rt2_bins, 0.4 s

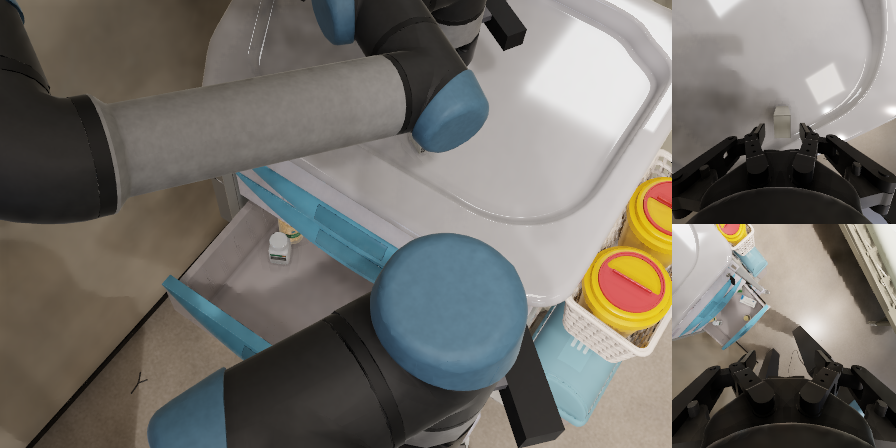R 328 -254 308, -2 1 -100, -66 -75 1, 85. L 767 -29 89, -1 1 -100, -50 -87 0, 52. Camera 174 -299 973, 38 27 -88, 58 -81 0

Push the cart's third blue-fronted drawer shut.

0 128 128 128 128 128 128 0 129 128 133 128 128 128 100
